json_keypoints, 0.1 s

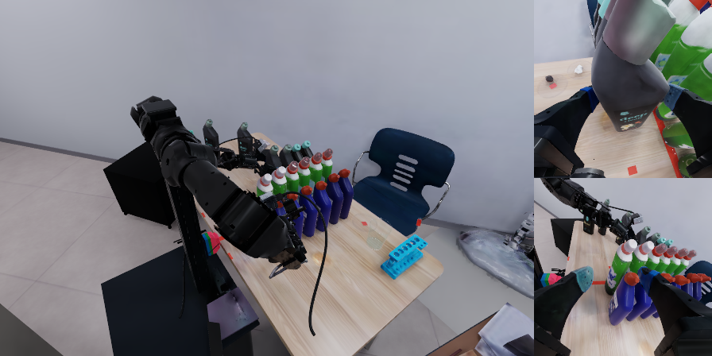R 190 -178 276, 33 94 -11, 90 -28 33, 57. L 402 94 169, 91 -21 -37, -21 -98 3, 76. Camera -120 -639 784, 44 66 -60, 83 -55 0
{"right": {"points": [149.9, -290.1, 290.0, 154.8, -166.9, 263.6, 224.3, -188.3, 289.3]}, "left": {"points": [293.2, 118.7, 212.9, 391.9, 46.9, 170.4, 412.3, 140.8, 167.7]}}

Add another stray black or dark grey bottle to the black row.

{"right": {"points": [149.9, -290.1, 290.0, 154.4, -166.8, 263.5, 224.7, -188.4, 289.5]}, "left": {"points": [296.0, 121.4, 203.5, 399.5, 70.0, 160.7, 411.4, 124.9, 160.6]}}
